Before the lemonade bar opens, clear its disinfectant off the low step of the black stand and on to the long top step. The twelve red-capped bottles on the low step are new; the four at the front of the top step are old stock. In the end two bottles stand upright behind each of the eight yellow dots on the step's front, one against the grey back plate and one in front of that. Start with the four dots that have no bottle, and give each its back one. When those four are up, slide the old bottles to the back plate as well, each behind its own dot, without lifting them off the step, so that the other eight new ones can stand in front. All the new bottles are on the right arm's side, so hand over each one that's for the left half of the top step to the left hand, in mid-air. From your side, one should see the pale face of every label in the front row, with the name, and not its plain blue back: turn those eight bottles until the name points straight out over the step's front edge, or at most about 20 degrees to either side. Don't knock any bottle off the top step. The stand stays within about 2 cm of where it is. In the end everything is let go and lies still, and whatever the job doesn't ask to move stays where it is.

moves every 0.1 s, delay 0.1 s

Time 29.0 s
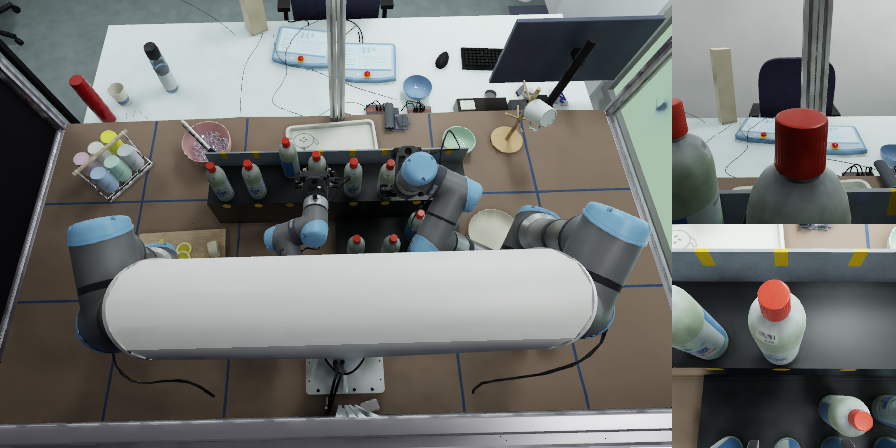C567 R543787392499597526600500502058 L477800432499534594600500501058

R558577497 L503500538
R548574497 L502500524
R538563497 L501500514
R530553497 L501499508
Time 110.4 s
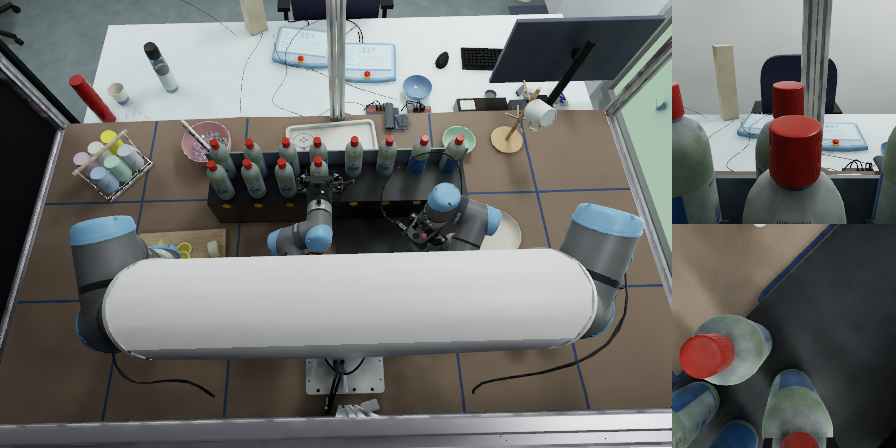C567 R564825373500600501427499569039 L478802428498534594600500502087

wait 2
R500491501 L500500491
R499481501 L500500482
R492463504499504500490 L496500464
R484447507500507500490 L492500449
R467438513500519500490 L481497440
R452433519500530500490 L472494435
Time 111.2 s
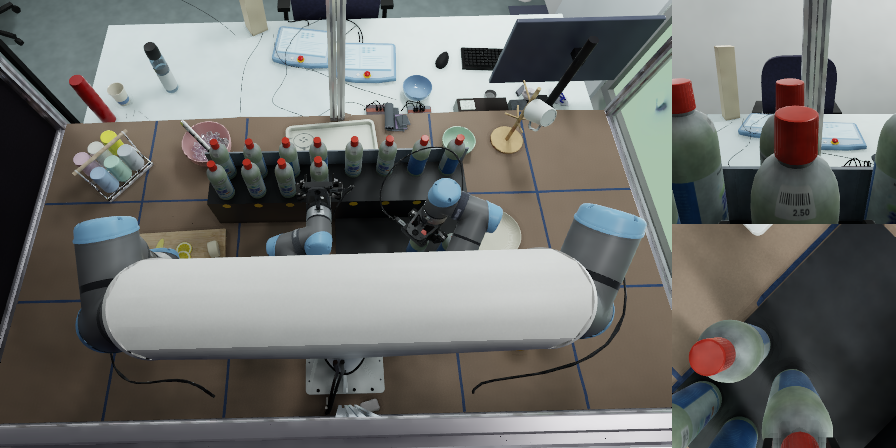C567 R562818373500600500429500570039 L478802421498534594600500502087

R438432524500542500490 L456489436
R427432528500550500490 L443485439
R421433531499555500490 L433481444
R417433532499558500490 L427479447
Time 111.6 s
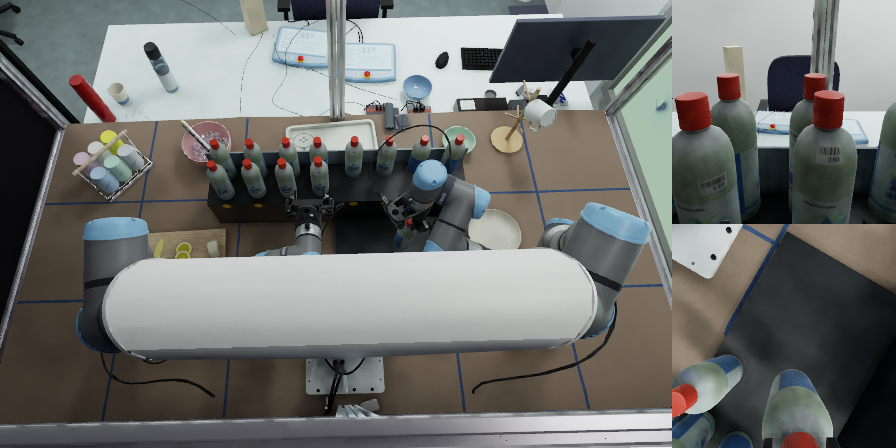C567 R548802378500600500454499589039 L469799405498534594600500503087

R419438537500557500490 L430479454
R423444541500555500490 L435481459
R431457552500553500490 L447484467
R439468561500551500490 L457487474
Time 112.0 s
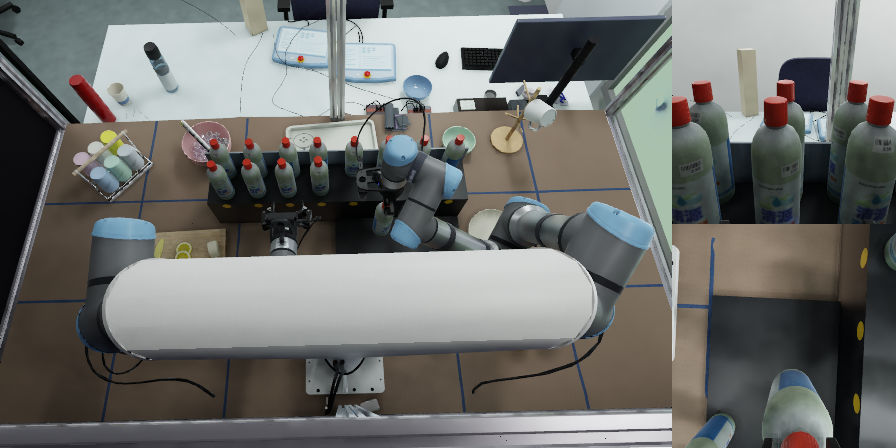C567 R528788386500600500499500600039 L452794393498534594600500503087

R449483574500550500490 L471491482
R456494584500549500490 L482495489
R465502584500539500490 L490498493
R471506580500529500490 L495500496
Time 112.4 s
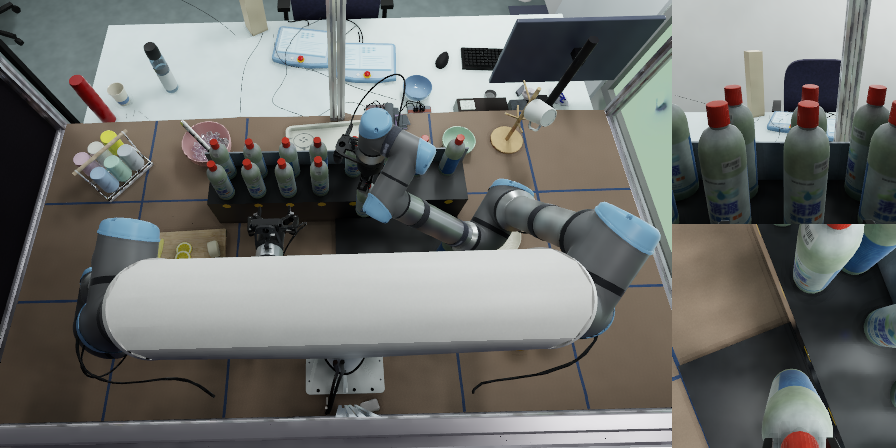C567 R515783402500600500540500592039 L444792388498534594600499502087

R478506567500518500490 L498500498
R483505555500510500490
R489503538500505500490
R493501524
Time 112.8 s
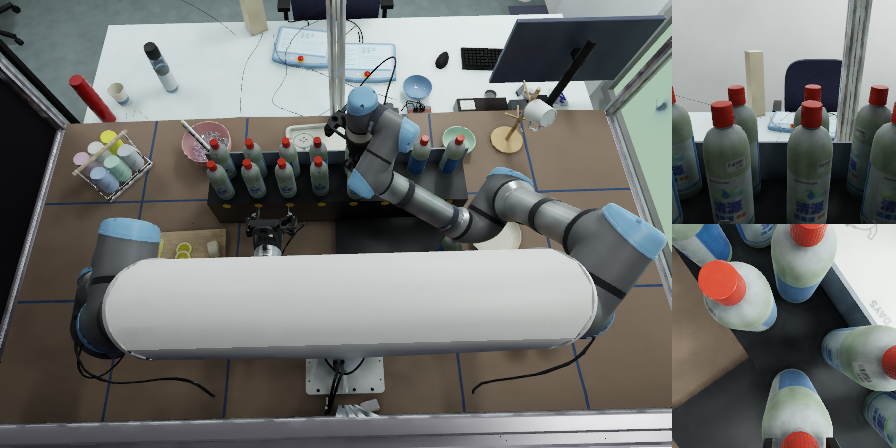C567 R508785419500600500556500583039 L443792388498534594600500502087

R496500513
R498499507
R499499504
R499499502
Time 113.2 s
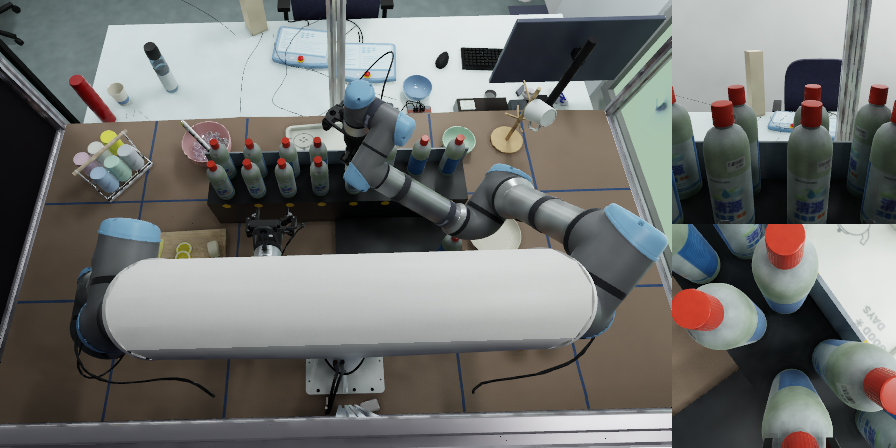C567 R507785423500600500557500582039 L443792388498534594600500502087

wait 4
R501503499
R500507499
R500509500
R501510500
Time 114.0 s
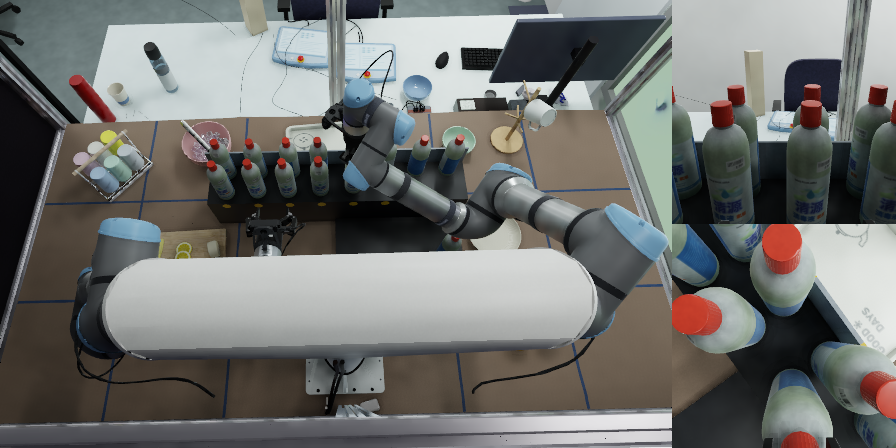C567 R507785424500600500557500582039 L444792388498534594600500502087

R501509499
R501507499
R501506499
R501505499
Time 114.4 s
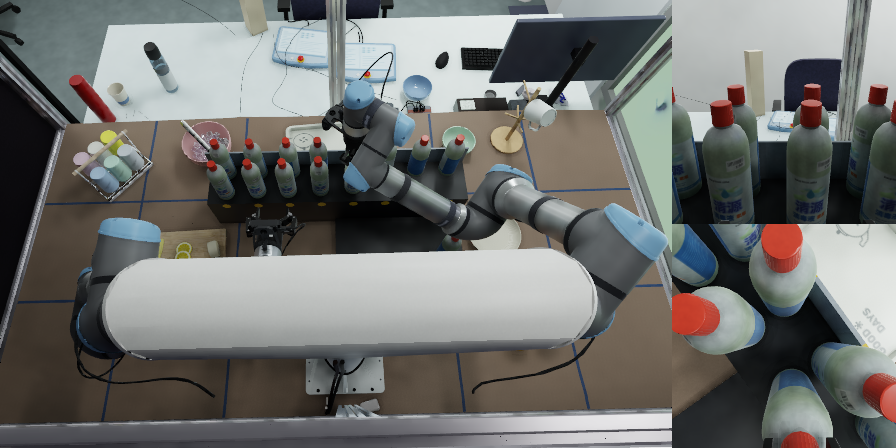C567 R507786424500600500557500582039 L444792388498534594600500502087

R501504499
R501503500
R501502500
hold
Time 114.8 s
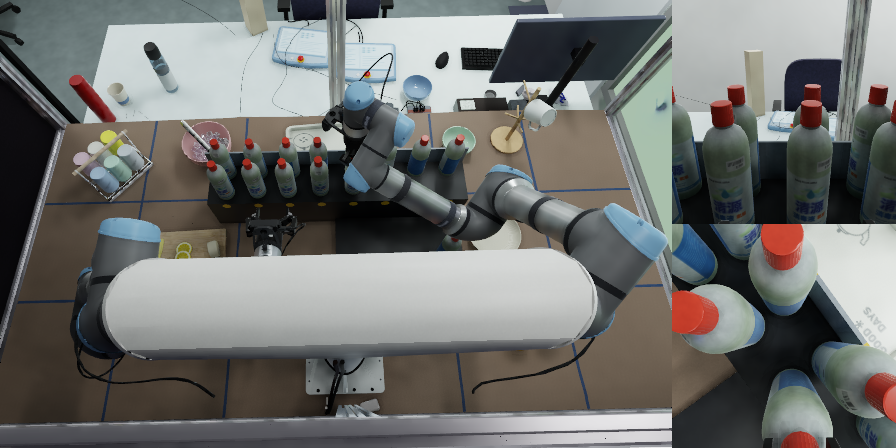C567 R507787424500600500557500582039 L443792388498534594600500502087

hold
hold
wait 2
R499499500500500500519
R499498500500500500519
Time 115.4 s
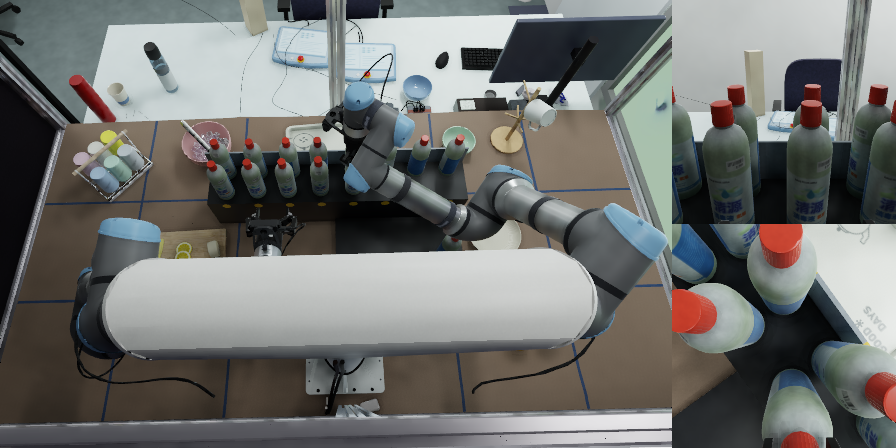C567 R507788424500600500557500582039 L443792388498534594600500502087

R499498500500500500519
R499497500500500500519
R500489499500500500517
R501482498
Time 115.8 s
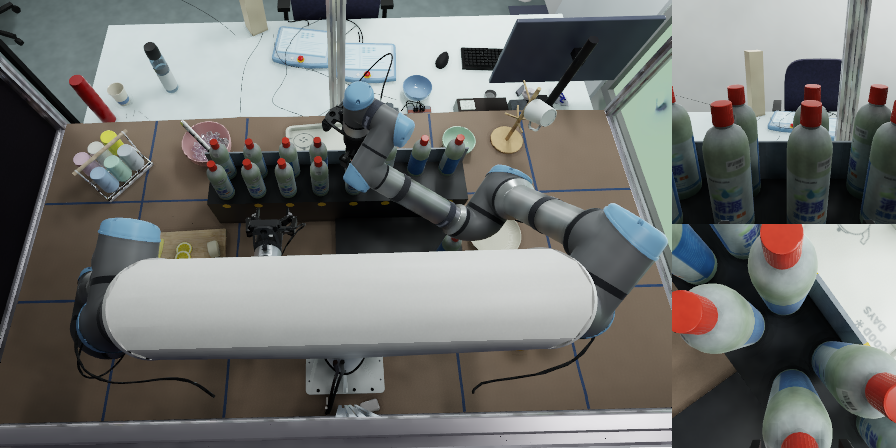C567 R507787424500600500557500582058 L443792388498534594600500502087

R506475493
R510470487
R518478477
R525487468
